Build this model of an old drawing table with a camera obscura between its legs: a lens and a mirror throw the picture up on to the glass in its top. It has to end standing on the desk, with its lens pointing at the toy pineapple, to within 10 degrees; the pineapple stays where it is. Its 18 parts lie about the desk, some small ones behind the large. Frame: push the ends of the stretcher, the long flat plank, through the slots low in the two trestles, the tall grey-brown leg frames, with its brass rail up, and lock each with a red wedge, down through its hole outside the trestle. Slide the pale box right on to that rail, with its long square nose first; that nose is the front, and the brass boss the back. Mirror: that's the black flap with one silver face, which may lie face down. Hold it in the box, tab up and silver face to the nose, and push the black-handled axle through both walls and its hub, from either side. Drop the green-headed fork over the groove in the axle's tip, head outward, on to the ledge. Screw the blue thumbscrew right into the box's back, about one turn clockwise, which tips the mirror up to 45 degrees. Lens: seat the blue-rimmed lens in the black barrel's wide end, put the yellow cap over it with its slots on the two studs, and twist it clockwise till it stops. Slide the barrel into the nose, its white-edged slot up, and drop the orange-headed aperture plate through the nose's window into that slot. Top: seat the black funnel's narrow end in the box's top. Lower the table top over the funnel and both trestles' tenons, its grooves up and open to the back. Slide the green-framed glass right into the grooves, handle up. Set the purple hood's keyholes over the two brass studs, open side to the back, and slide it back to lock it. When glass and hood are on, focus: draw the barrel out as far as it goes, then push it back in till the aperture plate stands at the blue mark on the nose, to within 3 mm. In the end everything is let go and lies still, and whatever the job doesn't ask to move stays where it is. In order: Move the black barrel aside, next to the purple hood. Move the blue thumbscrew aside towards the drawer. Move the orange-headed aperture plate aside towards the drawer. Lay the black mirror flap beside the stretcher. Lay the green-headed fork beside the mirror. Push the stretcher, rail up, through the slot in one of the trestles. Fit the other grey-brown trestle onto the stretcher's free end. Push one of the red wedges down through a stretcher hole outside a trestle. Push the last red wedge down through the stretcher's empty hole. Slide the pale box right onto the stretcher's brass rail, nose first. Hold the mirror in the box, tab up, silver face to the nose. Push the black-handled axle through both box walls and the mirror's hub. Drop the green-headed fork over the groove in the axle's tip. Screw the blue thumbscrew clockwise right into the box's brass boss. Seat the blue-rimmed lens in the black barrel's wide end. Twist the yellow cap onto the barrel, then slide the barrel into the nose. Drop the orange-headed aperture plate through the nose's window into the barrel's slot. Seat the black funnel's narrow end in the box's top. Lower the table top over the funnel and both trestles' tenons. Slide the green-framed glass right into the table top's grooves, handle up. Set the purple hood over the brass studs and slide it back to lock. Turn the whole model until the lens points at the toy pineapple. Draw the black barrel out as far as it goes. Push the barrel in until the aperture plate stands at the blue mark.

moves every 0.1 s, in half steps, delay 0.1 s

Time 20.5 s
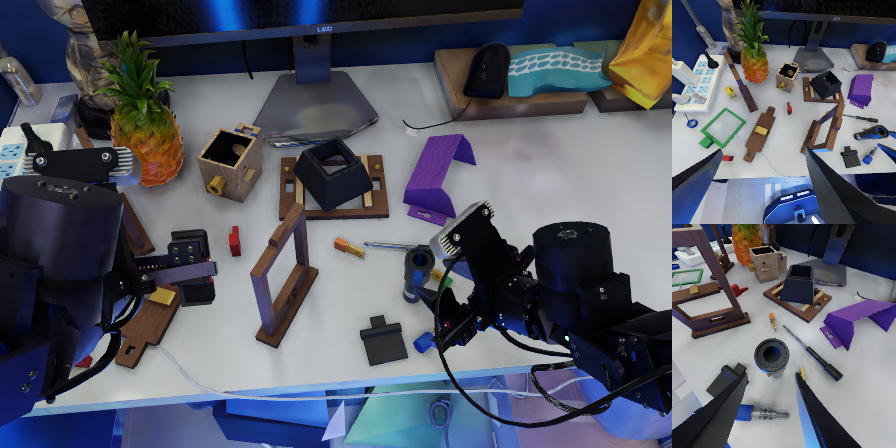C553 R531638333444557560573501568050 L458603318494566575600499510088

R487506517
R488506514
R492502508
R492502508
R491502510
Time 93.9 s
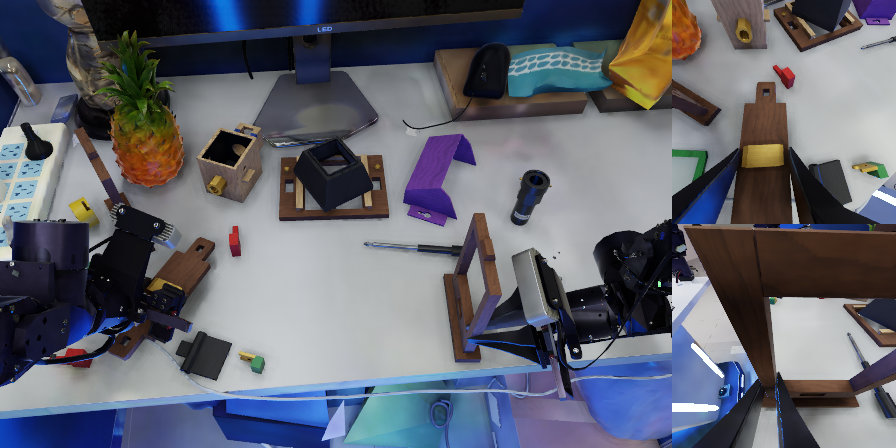C553 R541643316408539501501500600012 L454644333531577556587500451052

L587452499506546501490
L568464501506536500490
L568470501507534498490
L572470502507534498490
L578468501507534498490
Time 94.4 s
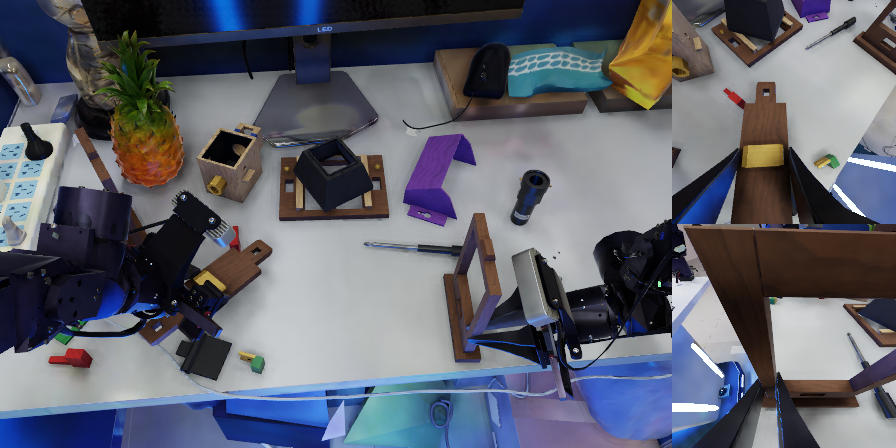C553 R541643316408539501501500600012 L471640331544578544570500428052

L581470500507534496490
L582474500507534496490
L581474500508534494490
L585476499506536491490
L585478499506536491490
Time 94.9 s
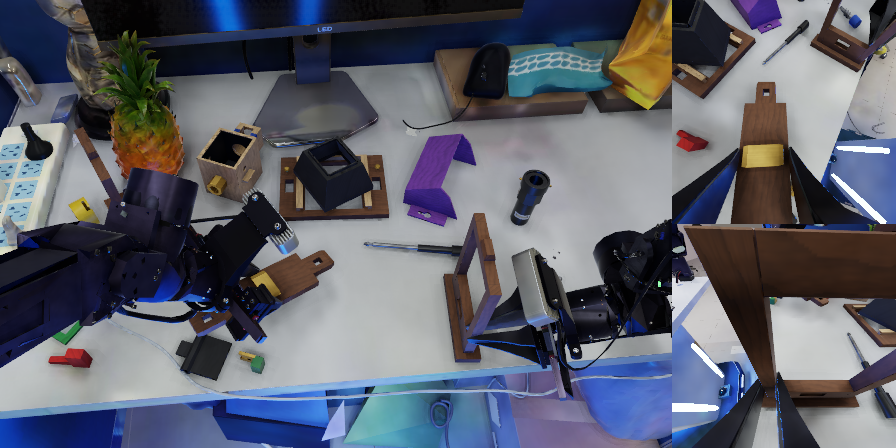C553 R541643316408539501501500600012 L486639330553578533554499416052

L581482498508534492490
L582486496508536492490
L583488498509538490490
L573486498507534489490
L565490496507534489490
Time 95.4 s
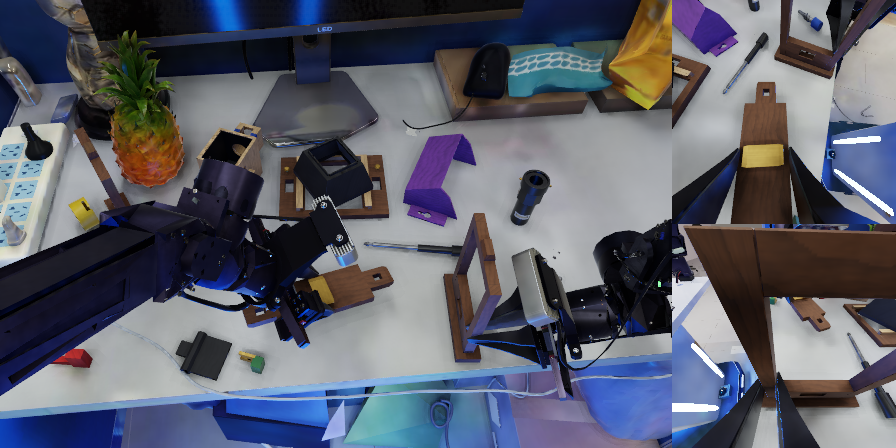C553 R541643316408539501501500600012 L504643328561577518530498405052

L558490498507532487490
L554492499507530487490
L544486499507526487490
L535484499507524487490
L529486501507520487490
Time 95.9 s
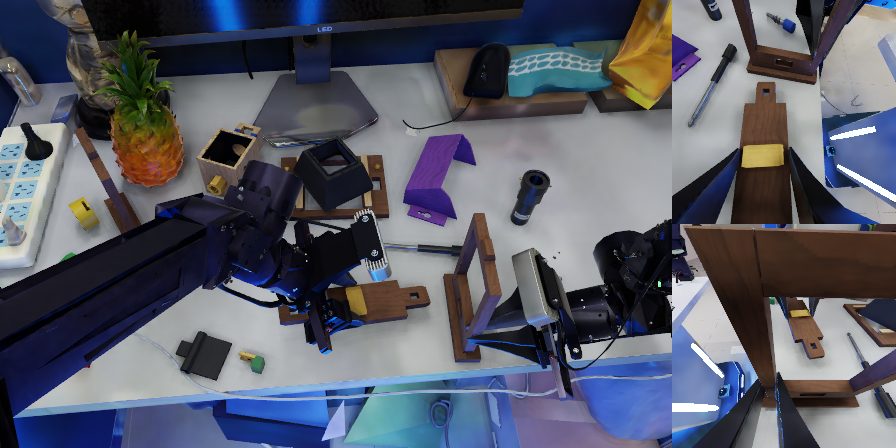C553 R541643316408539501501500600012 L511647327566575507514498401052

L527486501507520489490
L527484501507518489490
L527482501507518487490
L527482499507516487490
L525484500507516487490
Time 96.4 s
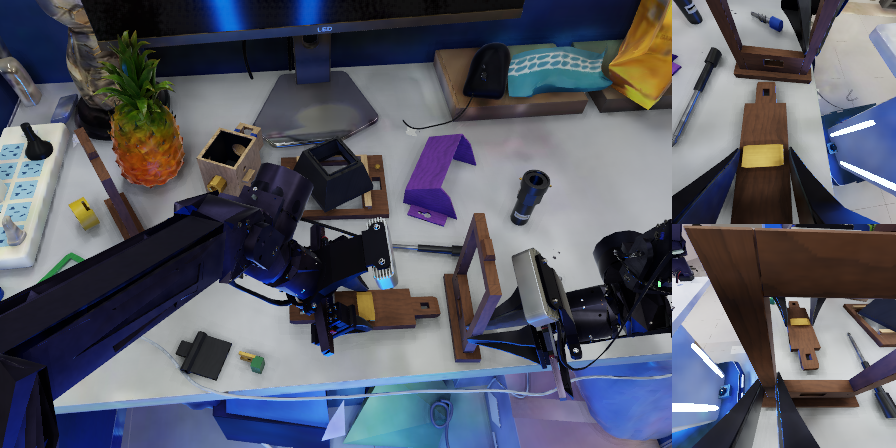C553 R541643316408539501501500600012 L513650327567574502505498400052

L522478502507514487490
L518474501505510489490
L516470502505508489490
L514470503507506489490
L514472503507506489490
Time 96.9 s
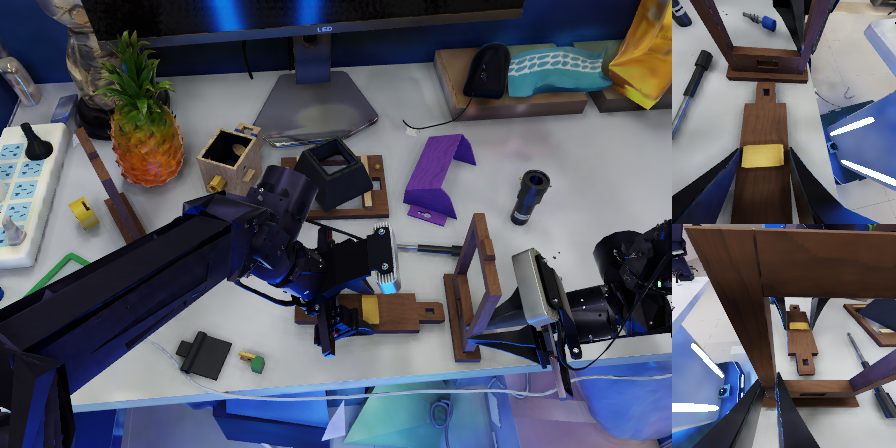C553 R541643316408539501501500600012 L515650327568573499501498400052

L514472503506506491490
L512474503504504493490
L508480502503502495490
L504488501
L502494500
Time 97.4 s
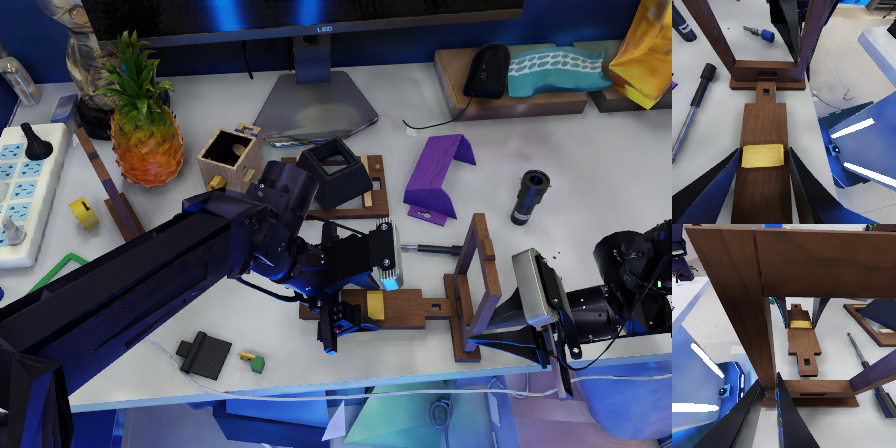C553 R541643316408539501501500600012 L516647327571571499499500400052

hold
hold
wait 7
L506498500
L511496499
L511496499
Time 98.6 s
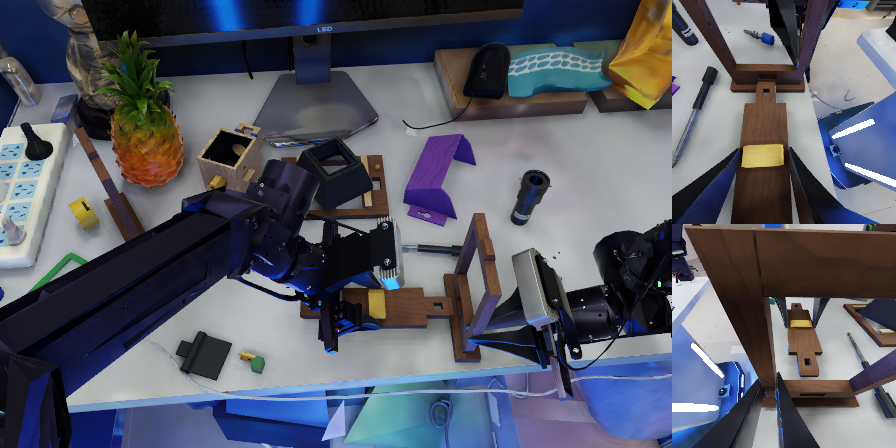C553 R541643316408539501501500600012 L517647327571570499498501400052

L506500501
hold
L497502503
L498504501
L498504501
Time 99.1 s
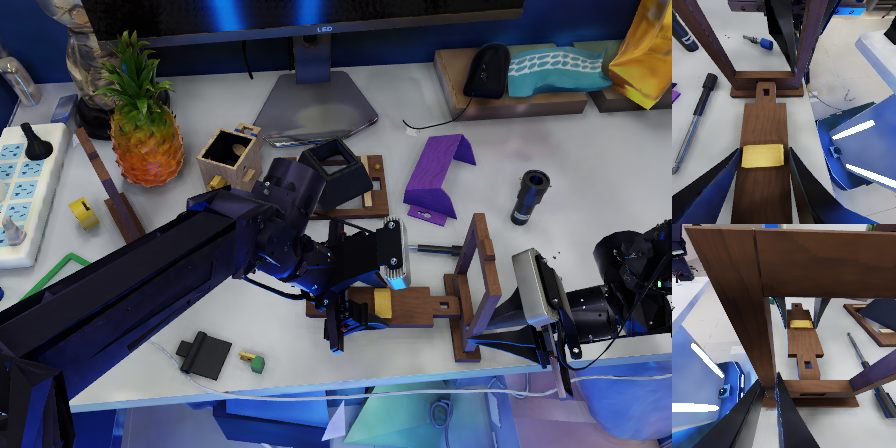C553 R541643316408539501501500600012 L518646327571570499498501400052

L498504501
L498504501
L498504501
L498504501
L498504501
L498506501
L498504501
hold
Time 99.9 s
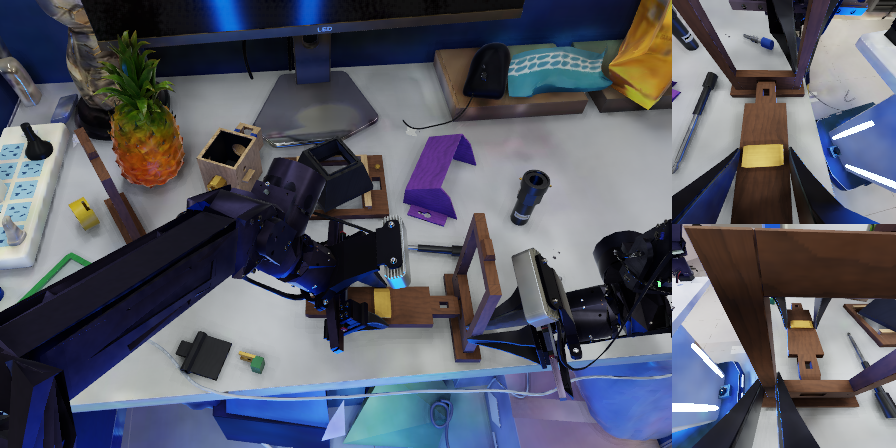C553 R541643316408539501501500600012 L518646327571570499499500400052

hold
hold
hold
hold
hold
hold
hold
hold
L500500498
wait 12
L504498501
L508498500
L512498501
L512500501
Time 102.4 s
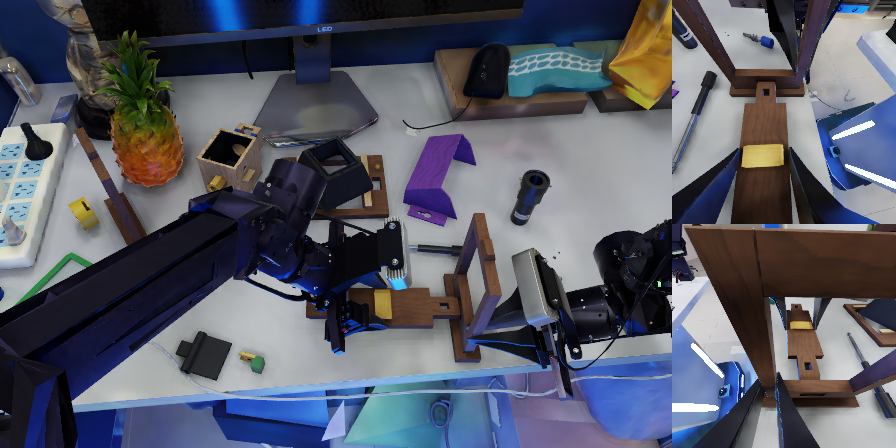C553 R541643316408539501501500600012 L519646327571571500499501400052

L512502501
L515504500
L513502497
L509502498
L504502499
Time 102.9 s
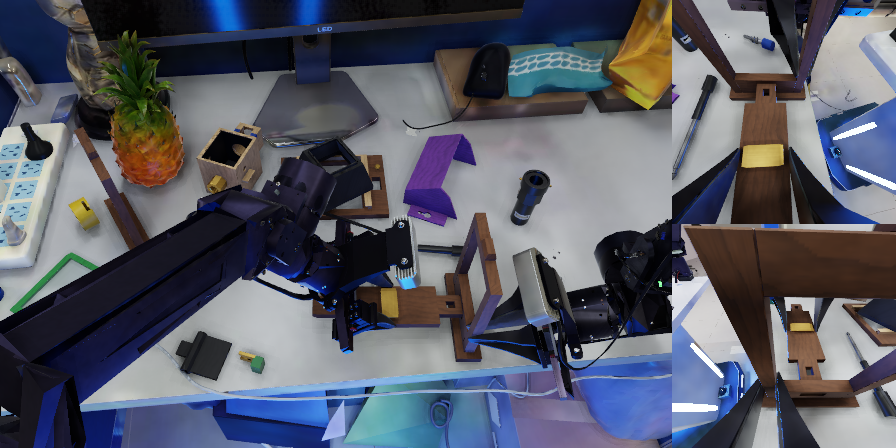C553 R541643316408539501501500600012 L520646327570571500499501400052

L504502499
L504502499
L504502499
L504502499
hold
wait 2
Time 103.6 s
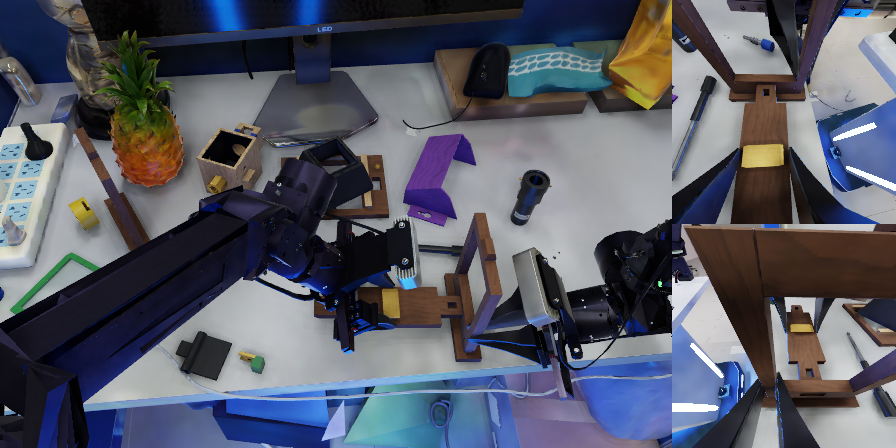C553 R541643316408539501501500600012 L521647327571571500499501400052

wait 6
L510500501
L519500499
L515500500
L513500499500500500490
L515500500
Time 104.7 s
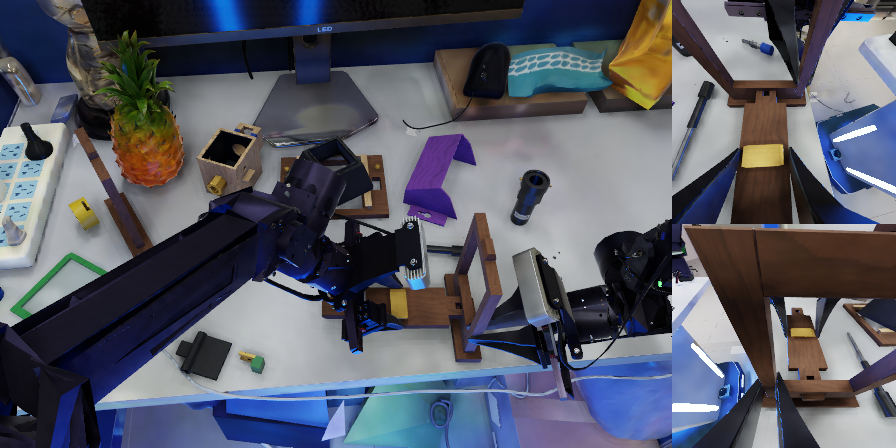C553 R541642316408539501501501600012 L523647327571570499498501400052

L515500500
L515500500
L513500499
L511500499
L511500499
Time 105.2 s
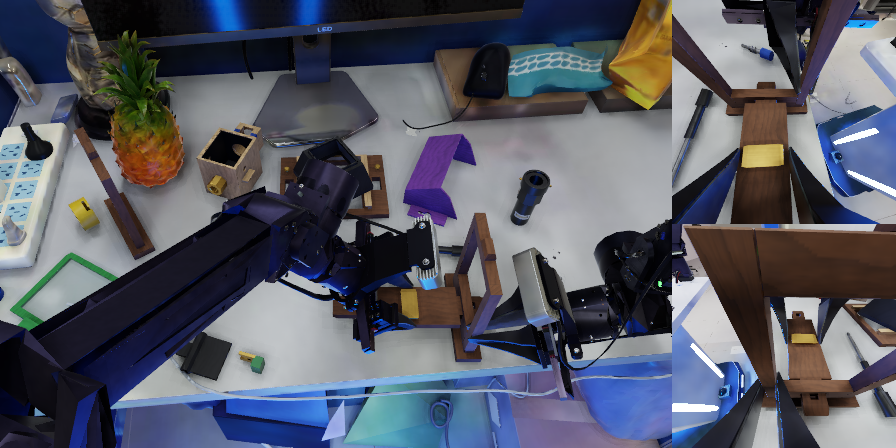C553 R541642316408539501501500600012 L527647327571570499498501400052

L506500500
hold
hold
hold
hold
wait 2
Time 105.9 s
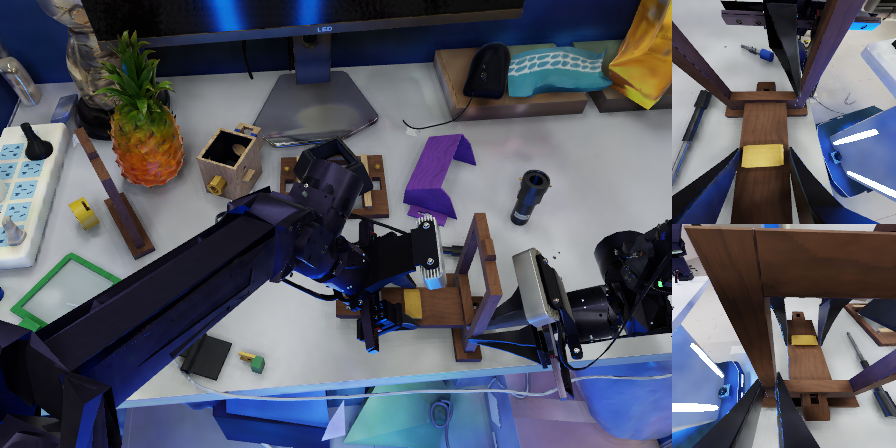C553 R541643316408539501501500600012 L527647327571570499498500400052

hold
hold
L502498500500500500514
L502498500500500500514
L500500500500502498512
L492508500
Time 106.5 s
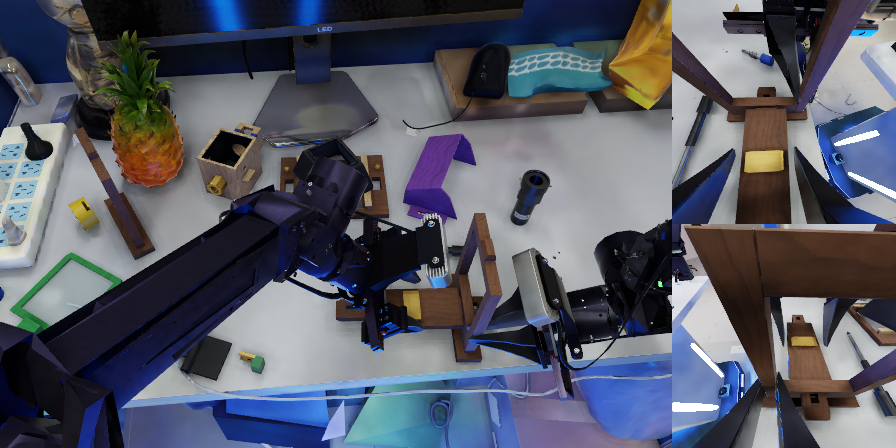C553 R541643316408539501501500600012 L529646326572569499498501400064

L489508503
L491506502
L494506499
L474486497
L452466496
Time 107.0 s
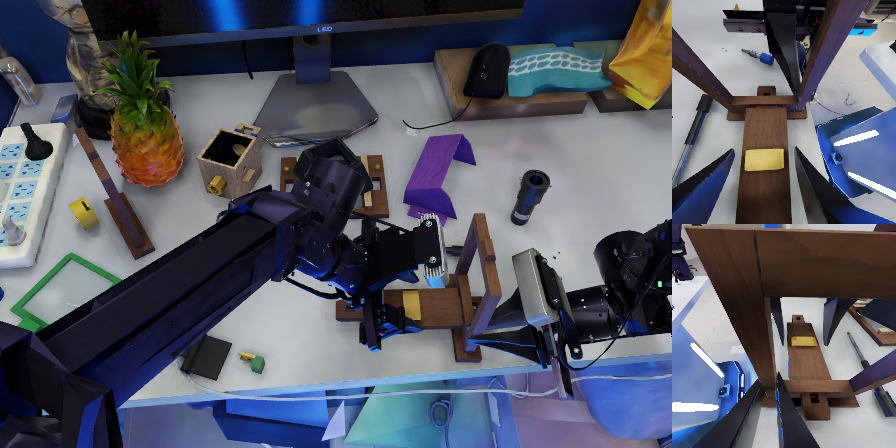C553 R541643316408539501501500600012 L527647326571570498498500400064

L459458500
L454464493504492493481
L444484476501486488481
L441484481502482486488
L438478501506482485483
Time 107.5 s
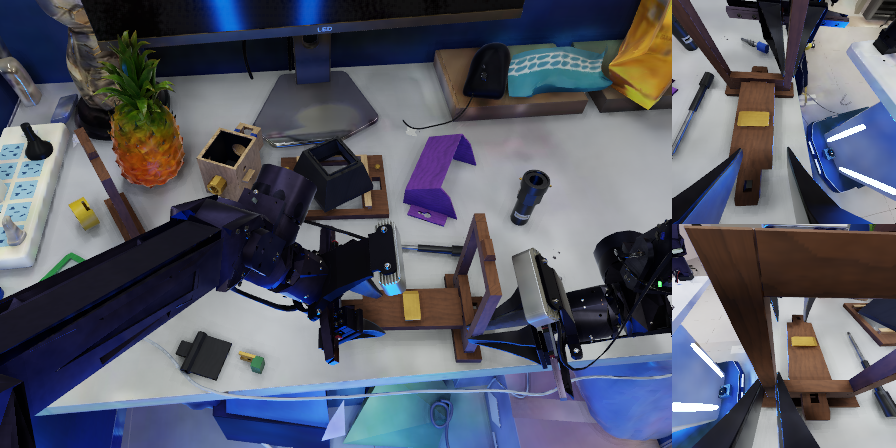C553 R541643316408539501501500600012 L513643322573568503505498400046

R502500500501502504490 L435480504505484487484
L431484503503484488491
R500498500500500506490 L428486508503486488500
R502498500 L429486511505488489500
R502498500500500506490 L427488512504490491500
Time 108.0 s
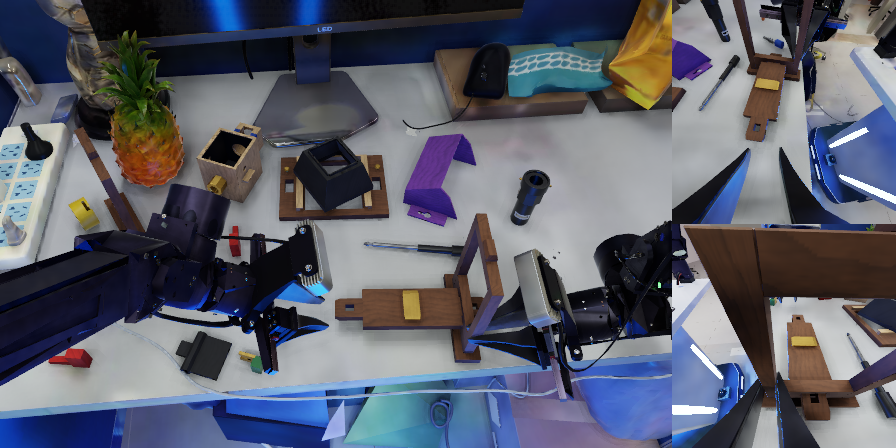C553 R541643316407536501501500600012 L494642323578562514519498402031

R502498499500500506490 L429488513506490491500
R502498500500500506490 L429488513506492491500
R502498500 L428488515504492491500
L428488517504492491500
L428490517504492493500
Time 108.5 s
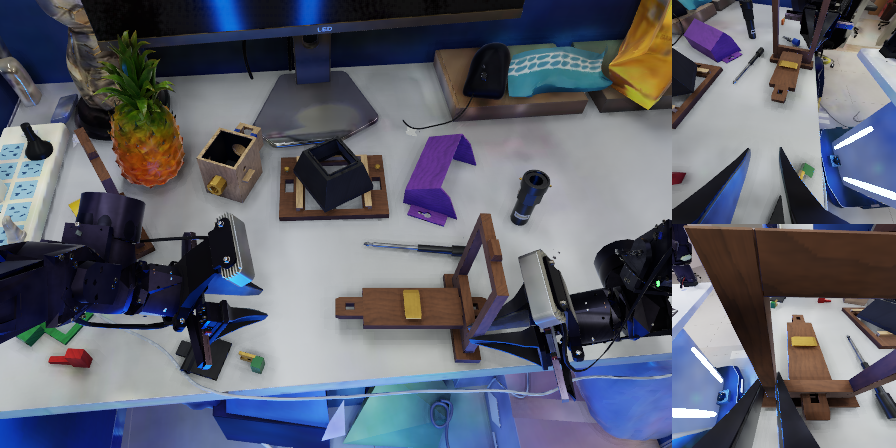C553 R541642316406534501501500600012 L478641326579557521527499404031

L430492515504492493500
L430492517504492493500
L429492519504492493500
L431494522502492492500
L432496524502492492500
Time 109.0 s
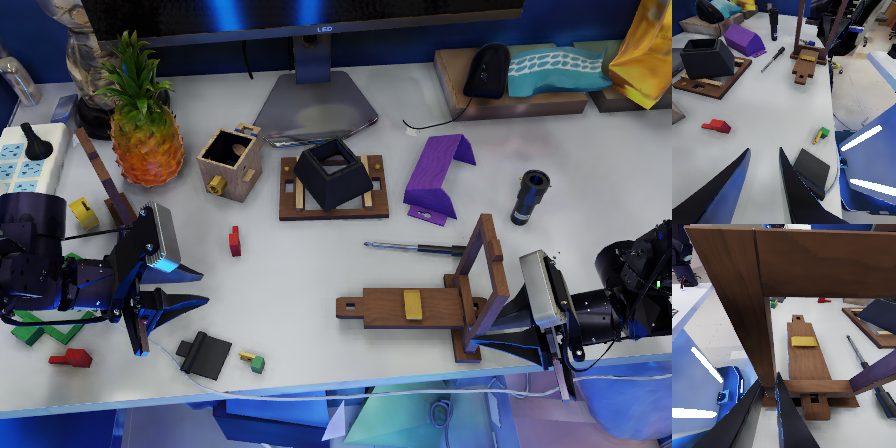C553 R542642316406534501501500600012 L459640332580552530535500406031

L432496524502492492500
L430496525504490493500
L457496516501494494500
L460496521502494492500
L454494527502492490500
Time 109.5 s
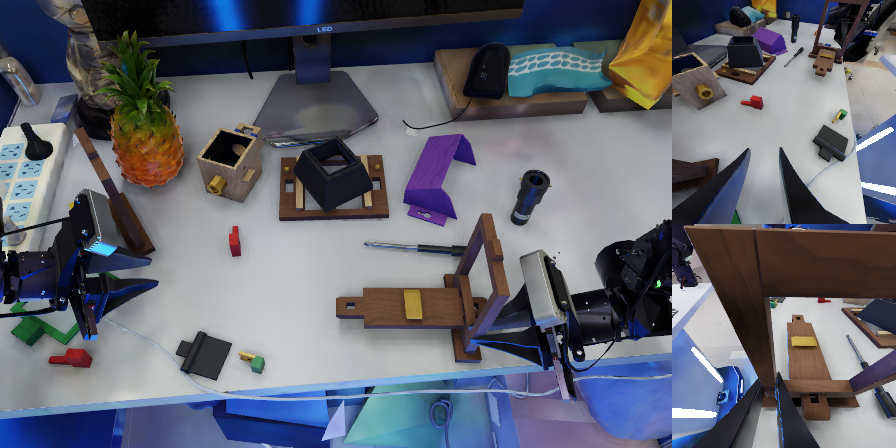C553 R542642316406534501501500600012 L446640337580548537542500409031

L438496534504490491500
L457496522501492494500
L472496522501494494500
L479494526502494492500
L472496528504492493500
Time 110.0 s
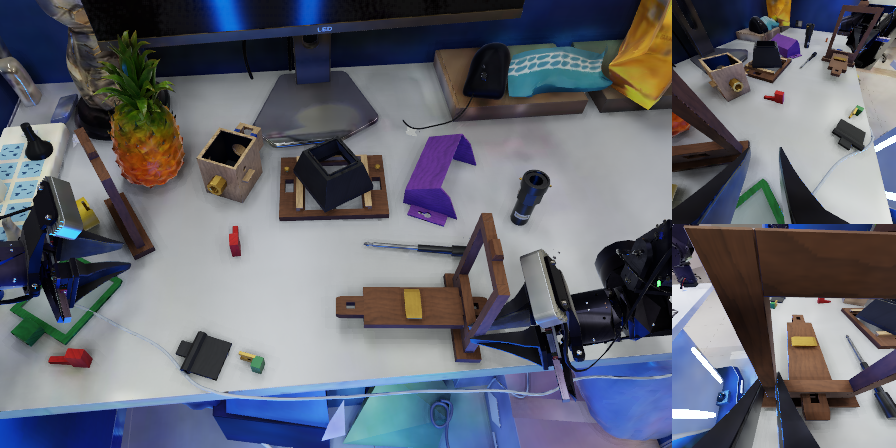C553 R542642316406533501501500600012 L436640343579545543547500412031

L475496525504492493500
L485494517503494495500
L492494516503496495500
L494494517503496495500
L492496516501496496500
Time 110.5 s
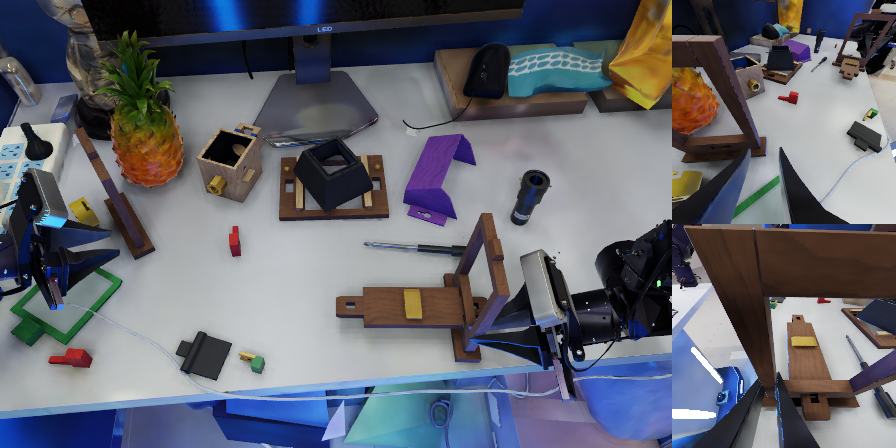C553 R542642316406533501501500600012 L432640348578541548552501415031

L492494516501496496500
L492494516503494497500
L492496516503494497500
L493496513
L496498507
